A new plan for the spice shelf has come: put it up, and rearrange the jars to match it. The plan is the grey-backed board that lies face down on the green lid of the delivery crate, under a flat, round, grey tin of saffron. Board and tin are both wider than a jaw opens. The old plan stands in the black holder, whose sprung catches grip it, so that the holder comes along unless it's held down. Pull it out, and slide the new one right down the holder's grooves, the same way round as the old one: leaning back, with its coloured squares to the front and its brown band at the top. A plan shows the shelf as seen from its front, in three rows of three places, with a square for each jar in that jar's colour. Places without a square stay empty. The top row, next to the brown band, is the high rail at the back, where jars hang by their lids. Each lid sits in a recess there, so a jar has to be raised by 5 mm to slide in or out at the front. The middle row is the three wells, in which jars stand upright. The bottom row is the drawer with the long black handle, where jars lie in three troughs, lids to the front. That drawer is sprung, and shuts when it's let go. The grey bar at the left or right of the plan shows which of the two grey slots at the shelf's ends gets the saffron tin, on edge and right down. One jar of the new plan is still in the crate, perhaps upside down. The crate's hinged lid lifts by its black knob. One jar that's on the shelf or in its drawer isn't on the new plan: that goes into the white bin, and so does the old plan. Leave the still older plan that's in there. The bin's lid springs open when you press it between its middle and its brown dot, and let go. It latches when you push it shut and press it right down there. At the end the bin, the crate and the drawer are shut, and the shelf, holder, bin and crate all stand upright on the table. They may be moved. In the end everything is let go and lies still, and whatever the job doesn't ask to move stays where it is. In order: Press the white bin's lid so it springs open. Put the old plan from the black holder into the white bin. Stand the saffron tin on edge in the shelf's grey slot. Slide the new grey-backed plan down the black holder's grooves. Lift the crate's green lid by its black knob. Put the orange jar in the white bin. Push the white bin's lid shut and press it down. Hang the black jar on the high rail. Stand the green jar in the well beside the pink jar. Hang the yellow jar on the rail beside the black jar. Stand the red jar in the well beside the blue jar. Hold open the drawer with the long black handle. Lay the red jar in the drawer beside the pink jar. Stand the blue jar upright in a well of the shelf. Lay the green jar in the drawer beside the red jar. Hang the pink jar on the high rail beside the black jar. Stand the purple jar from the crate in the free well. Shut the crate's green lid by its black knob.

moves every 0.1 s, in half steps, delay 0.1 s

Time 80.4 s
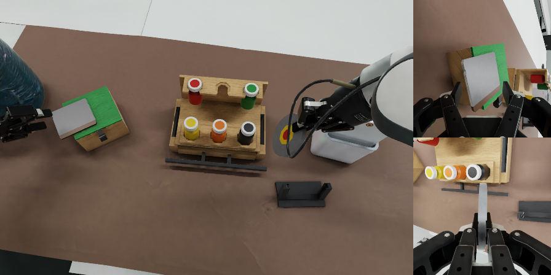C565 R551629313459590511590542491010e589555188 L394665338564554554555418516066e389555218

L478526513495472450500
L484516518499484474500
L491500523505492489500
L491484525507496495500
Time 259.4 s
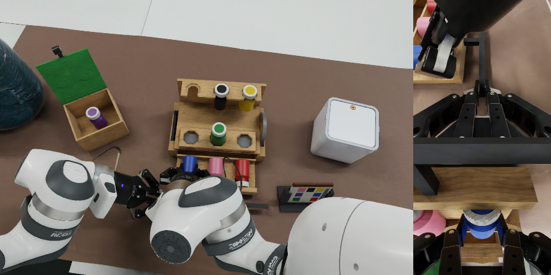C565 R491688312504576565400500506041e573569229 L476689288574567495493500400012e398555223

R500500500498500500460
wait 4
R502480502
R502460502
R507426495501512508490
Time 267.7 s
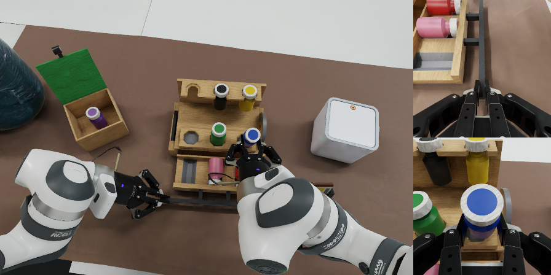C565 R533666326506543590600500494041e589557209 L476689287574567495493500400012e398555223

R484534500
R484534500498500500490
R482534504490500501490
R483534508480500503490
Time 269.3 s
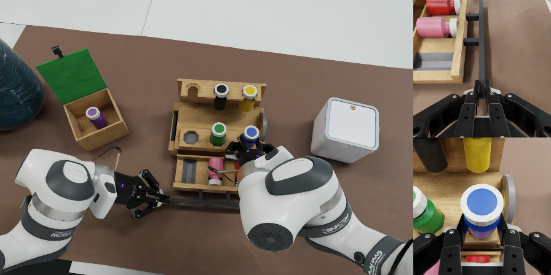C565 R532669326505562578600500493041e590557212 L476689287574567495493500400012e398555223

R488528516490500501490
R489528509492500501490
R492526503
R498516498
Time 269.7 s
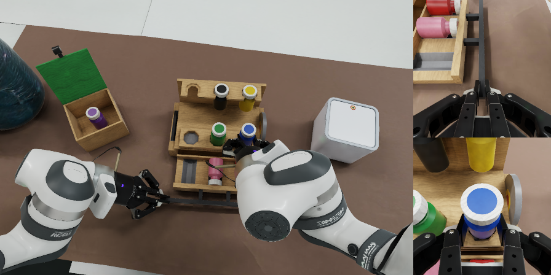C565 R531672328505565576600500493041e590558215 L476689287574567495493500400012e398555223

hold
R501498496
R501498496
R501498496502500500521
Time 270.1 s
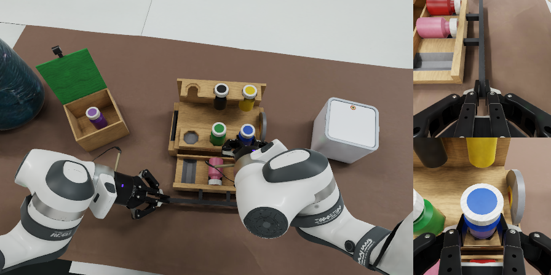C565 R531673329505566575600500493042e590559217 L476688287574567495493500400012e398555223

R501498496502500500521
R501498496502500500521
R501498496502500500516
R500492498
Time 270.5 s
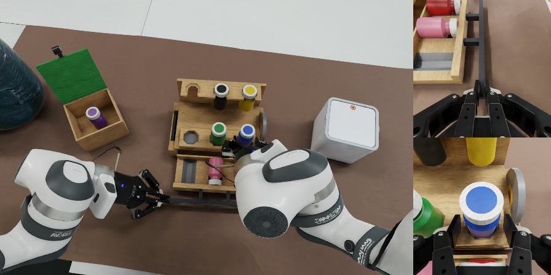C565 R531674328505566575600500493060e590559217 L476688287574567495493500400012e398555223

R500490498
R502490498
R502490500
R504490499
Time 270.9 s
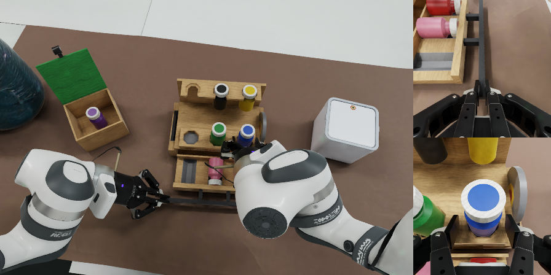C565 R530674328505566575600500493062e590559217 L476688287574567495493500400012e398555223

R504490499
R504490499
R504490499
R503472477
R500456456
R484428440
R471408429
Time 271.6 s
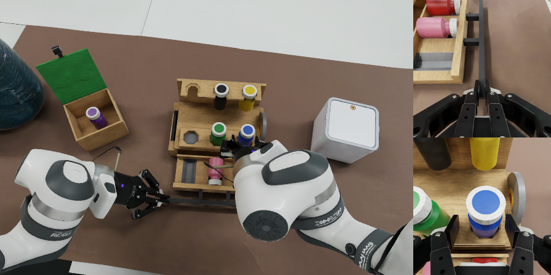C565 R529669326504565576600502493062e590558212 L476688287574567495493500400012e398555223

R438422442502500498500
R412448457503498496500
R414510471
R418558487497502496500
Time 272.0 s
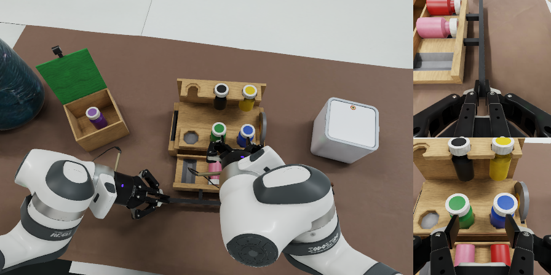C565 R519657320504561579600502494062e589556203 L476688287574567495493500400012e398555223

R443566499494502499500
R461560511492502501500
R476542517492500501500
R482526516
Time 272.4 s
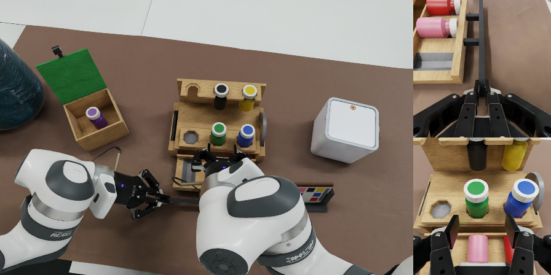C565 R513662317505561579600500493062e587557208 L476688287574567495493500400012e398555223

R485518512
R489516509
R491516507
R493514507
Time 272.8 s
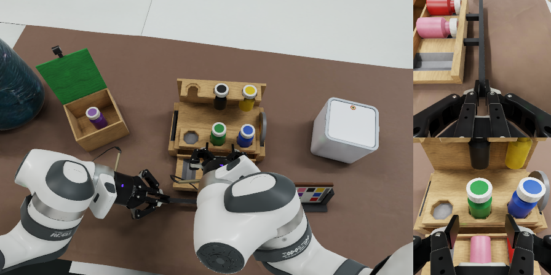C565 R511663318505562578600501493062e586558210 L476688287574567495493500400012e398555223

R495510505
R498504502
hold
R502496498
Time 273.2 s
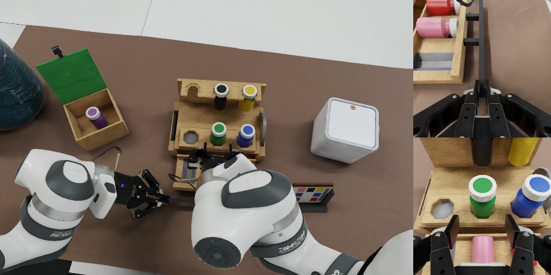C565 R510665319505563577600501493062e586559213 L476688287574567495493500400012e398555223

R502496498
R502496498
R504496499
R504496499
R504496499
R504496499
R504496497
R504496497
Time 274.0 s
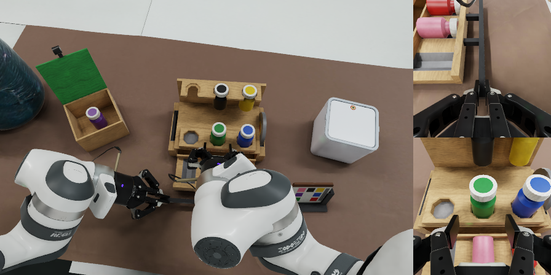C565 R510665319505563577600501493062e586559213 L476688287574567495493500400012e398555223

R504496497
R504496497
R504496497
R504496497
R504496497
R504498497
R504500497
R504502497
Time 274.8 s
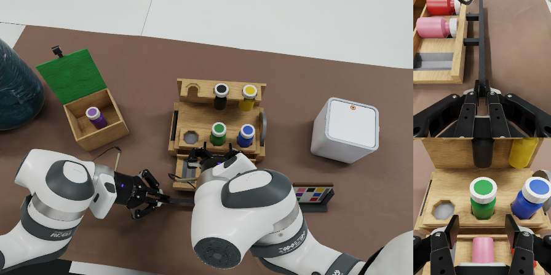C565 R510664319505563578600501493062e586558212 L476688287574567495493500400012e398555223

R504504497
R504504497
R503514510
R505524524
R503534538
R500546548
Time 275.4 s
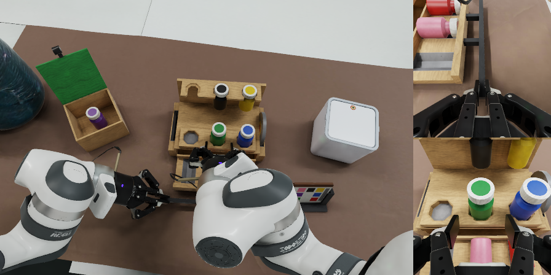C565 R512664320505562578600499493062e586559213 L476688287574567495493500400012e398555223

R493556555
R484560561
R476550551497502506500
R475538540497502506500
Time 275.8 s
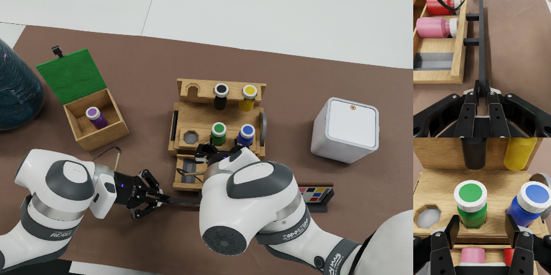C565 R515669325506562578600498494062e586560217 L476688287574567495493500400012e398555223

R475526527499502506500
R477518521
R478514519
R480514517
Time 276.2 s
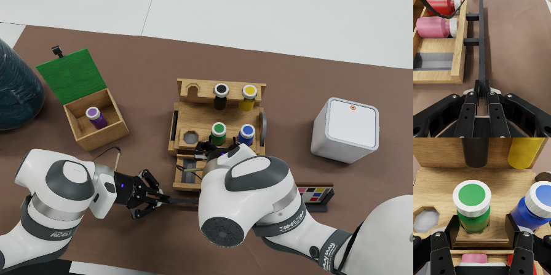C565 R514671327506563578600498494062e585562221 L476688287574567495493500400012e398555223

R482516514
R483516510
R489510506
R492504501
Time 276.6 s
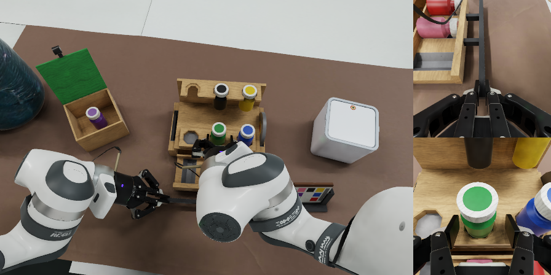C565 R512673329505563577600500493062e585563224 L476688287574567495493500400012e398555223

R498496498
R502494498
R504494497
R506494497
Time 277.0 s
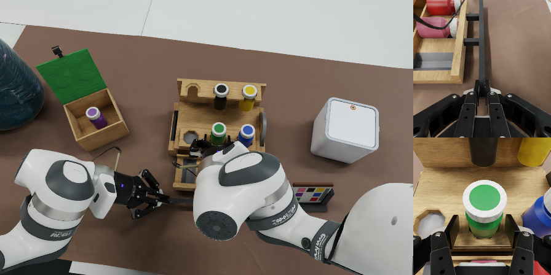C565 R511674330505563577600501493062e584564225 L476688287574567495493500400012e398555223

R506494497
R506494497
R506494497
R506494497
R506494497
R504494497
R503496496
R503498496
R503502494
R505502495
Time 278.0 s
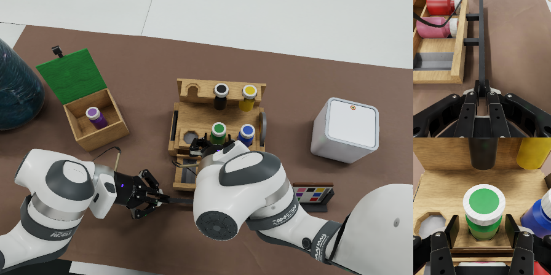C565 R511673330505563578600501493062e584564225 L476688287574567495493500400012e398555223

R503502496
R504502497
hold
hold
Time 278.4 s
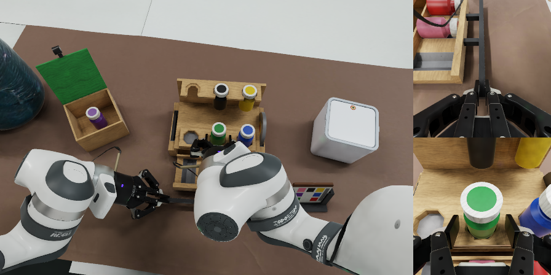C565 R511673330505563578600500493062e584563225 L476688287574567495493500400012e398555223

hold
hold
R498500500500500500460
R498500500500500500460
R498500500500500500460
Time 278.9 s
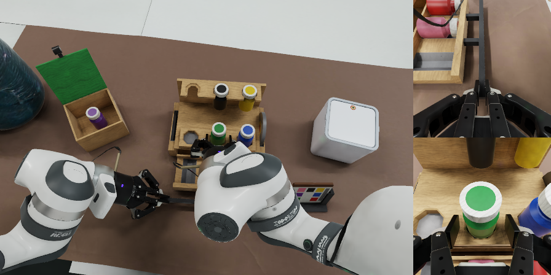C565 R512673329505563578600500493054e584563224 L476688287574567495493500400012e398555223

R498500500500500500460
R500500500500500500460
R500500500500500500460
R500500500500500500460
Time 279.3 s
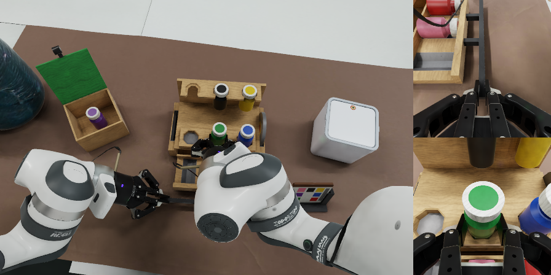C565 R511673329505563578600500493042e584563224 L476688287574567495493500400012e398555223

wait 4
R500480500
R500460500
R500442500498486484490
R500430498494472467490
R499432496490452441490
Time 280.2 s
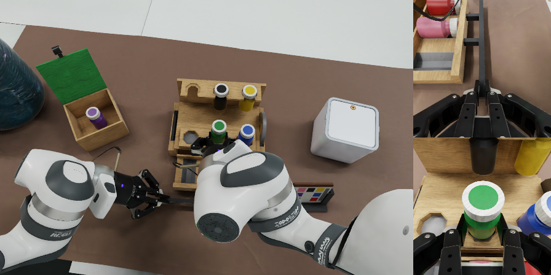C565 R511669330505562578600496497041e585562222 L476688287574567495493500400012e398555223

R499442494490436423490
R492466489489428413490
R486486482486424407490
R479506475486422405490
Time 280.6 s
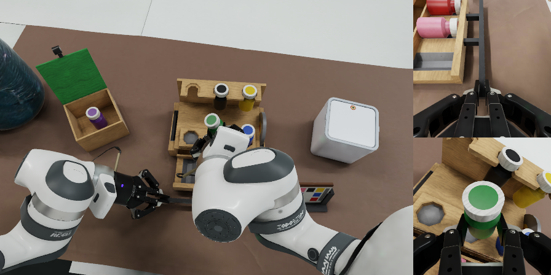C565 R510660329504562578586458528041e586560217 L476688287574567495493500400012e398555223

R470514468486420405490
R463518463486420405490
R463522463486422405490
R463526463485422403490
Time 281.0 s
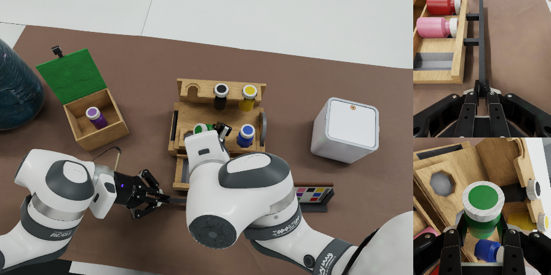C565 R506660326502564577538428558041e585560216 L476688287574567495493500400012e398555223

R461528465485422403490
R459532465485420403490
R457536467486420405490
R458538469484420405490
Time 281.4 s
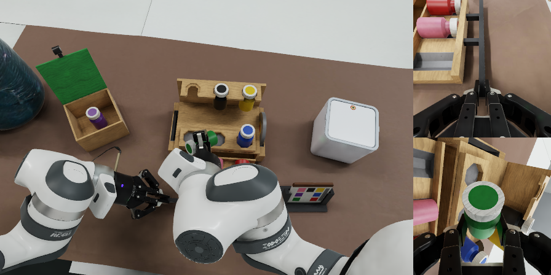C565 R502661320503564576472427562041e584560216 L476688287574567495493500400012e398555223

R458538469484420405490
R456536471484420405490
R452534472484418405490
R453538478485424413490
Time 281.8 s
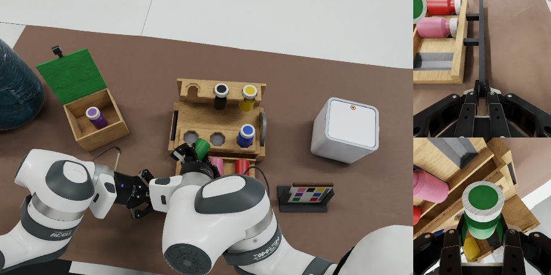C565 R497664315503566575419458540041e582561217 L476688287574567495493500400012e398555223

R451544482485430419490
R461562497487452443490
R469576510489470465490
R474564518491486481490
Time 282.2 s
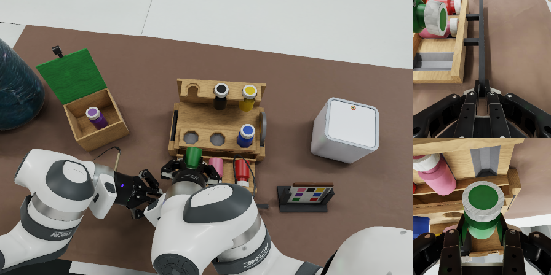C565 R494669311504568573401493511041e580562219 L476688287574567495493500400012e398555223

R477546521494492489490
R477526521495494493490
R478512519497496494490
R480506517499496496490
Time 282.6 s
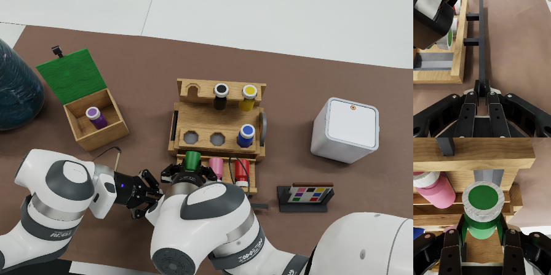C565 R493675312504570572400498508041e579565224 L476688287574567495493500400012e398555223

R482506514
R483510512
R489510509
R493508507
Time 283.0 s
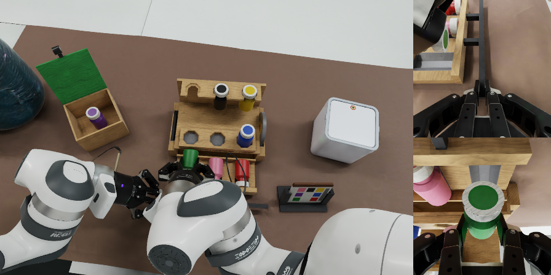C565 R491675313504569572400499507041e578565225 L476688287574567495493500400012e398555223

R496504503
hold
R502496498
R504494497
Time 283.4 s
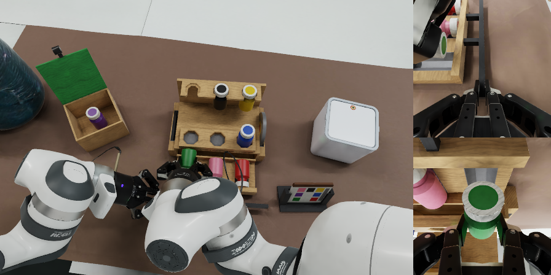C565 R490677314504570571400499506041e577567227 L476688287574567495493500400012e398555223

R504494497
R504494497
R504494497
R504494497
R504494497
R504494497
R504494497
R504494497
R504496497
R504498497
R505502495
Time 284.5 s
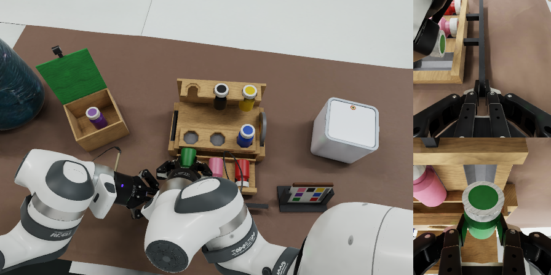C565 R490676314504570572400499506041e578566227 L476688287574567495493500400012e398555223

R505504495
R505504495
R503502496
hold
hold
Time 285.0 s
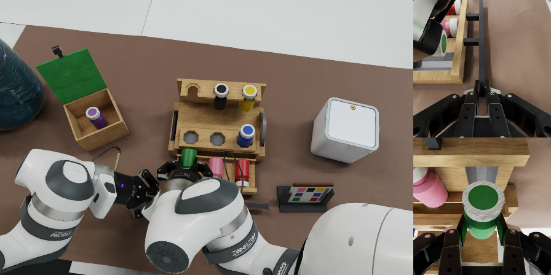C565 R490676314504570572400500506041e578566226 L476688287574567495493500400012e398555223

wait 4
R500510500
R498518498
R498524498
R496528501
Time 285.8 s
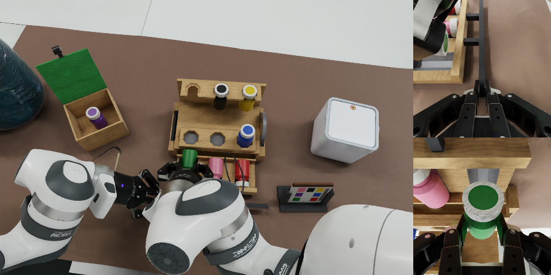C565 R491677313504570572400500507041e578566226 L476688287574567495493500400012e398555223

R494530501
R492530501
R492528497
R489526493
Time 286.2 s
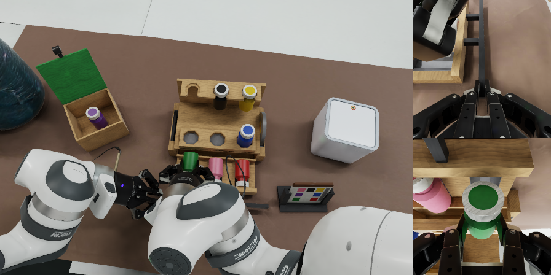C565 R492678312505569572400500507041e577566226 L476688287574567495493500400012e398555223

R489524489
R488522487
R488522487
R489522489
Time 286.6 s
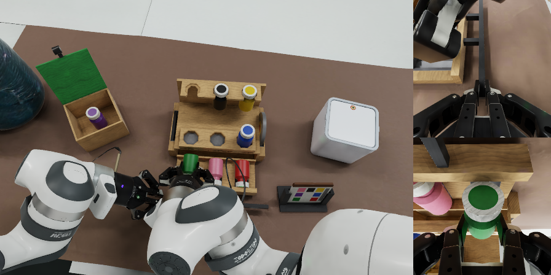C565 R492679311505569572400500507041e577566226 L476689287574567494493500400012e398555223

R489526491494500501490 L499498504
R489530491492500501490 L499498504
R489534493490498501490 L499498504
R489540493486498502490 L499498504
R489544495482498502490 L499498504
R490548497480500503490 L499498504
R490550499478500501490 L499498504
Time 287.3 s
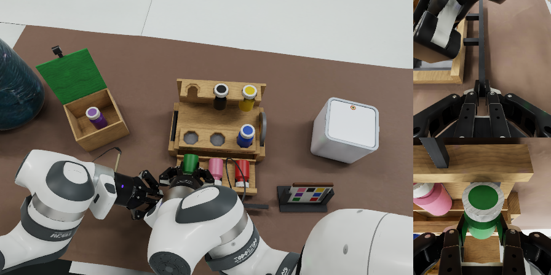C565 R492679311505569572400500507041e577566226 L476689287574567494493500400012e398555223

R488552500476500501490 L499498504
R484552502476498501490 L499498504
R482552504478498503490 L499498504
R480546503480498503490 L499498504
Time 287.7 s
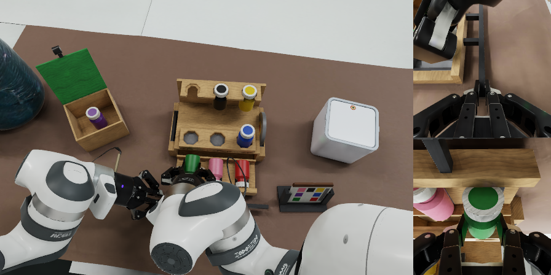C565 R493681311505572569400500507041e577567227 L476689287574567494493500400012e398555223

R480540503482498502490 L499498504
R480534501484500502490 L499498504
R480530501486500502490 L499498504
R480530501486500504490 L499498504
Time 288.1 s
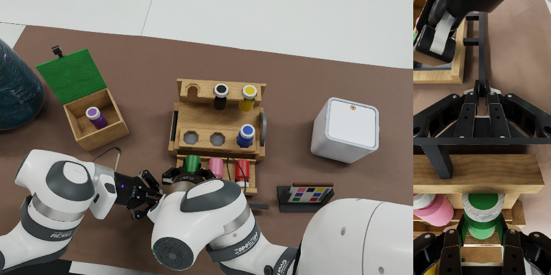C565 R493683312505574568400501507041e577568229 L476689287574567494493500400012e398555223

R480530501486498502490
R480528499488498504490
R482524498490498503490
R488516498494500503490
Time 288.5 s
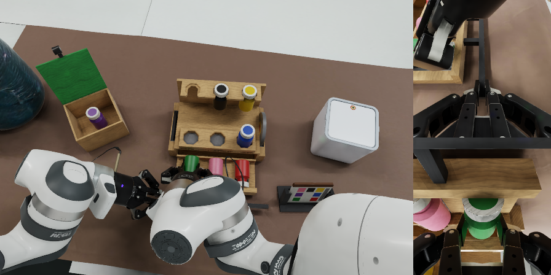C565 R492685312505576565400500507041e577569230 L476689287574567495493500400012e398555223

R492510497
R494504497
R495500495
R497498494
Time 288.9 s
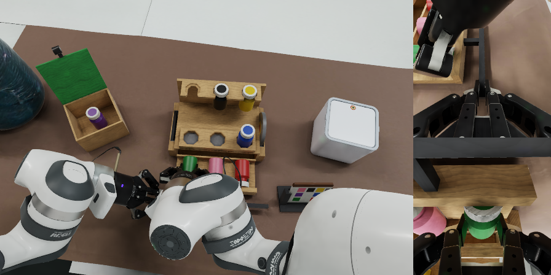C565 R491687312504577563400499507041e577570232 L476688287574567495493500400012e398555223

R497498494
R497498494500500500521
R497498494500500500521
R497498494500500500521
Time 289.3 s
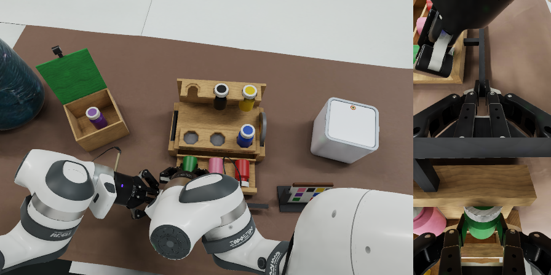C565 R490687312504577563400499507044e577570232 L476688288574567495493500400012e398555223

R500498498500500498516
R506496503 L499506492
R509496507 L501506490
R509496509 L501506490
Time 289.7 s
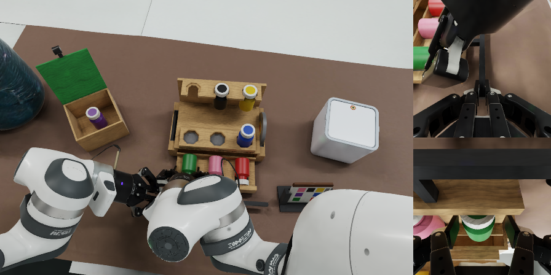C565 R489687311503578562400499506062e576570232 L476688289575567496494501400012e398555223

R509496509 L501506490
R507496507 L501506490
R505496507 L501506490
R503496506 L501506490
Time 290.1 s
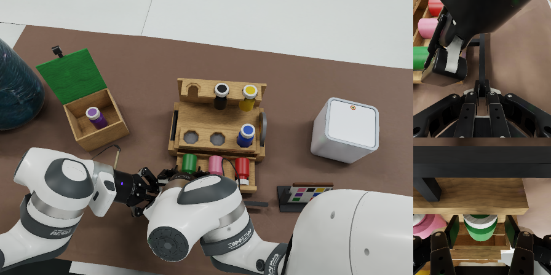C565 R490687311504578563400500507062e576570232 L476688289574567496494500400012e398555223

R503498504 L501506490
R500480488 L501506490
R500462472 L501506490
R512444456 L501506492
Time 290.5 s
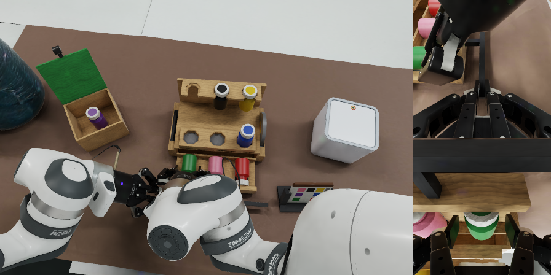C565 R490687311505578562400500507062e577570231 L476688288574567495494500400012e398555223

R529428444 L501504494
R574440446506498499500
R615458455508498499500
R630478463508498499500
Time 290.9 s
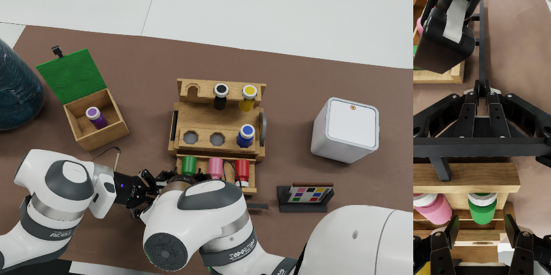C565 R492680307504578562400500507062e579565225 L475688288574567495493500400012e398555223

R627488469508500499500
R589492474506500501500
R554492479506500503500
R526492482506500503500
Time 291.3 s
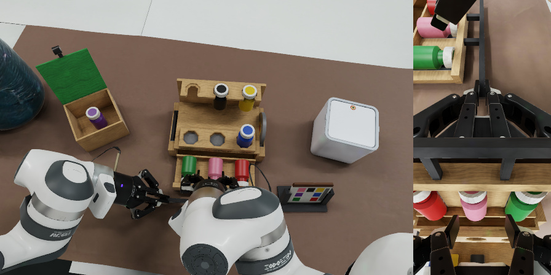C565 R507678304505577563400501507062e584560215 L475688288574567495493500400012e398555223

R514494486504500503500
R511496489504498503500
R511496489504498503500
R511494491504498503500
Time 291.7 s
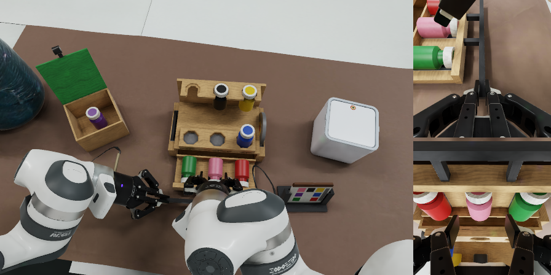C565 R508678303505577564400501507062e585559213 L475688287574567495493500400012e398555223

R509492495
R506492499
R502494502
hold
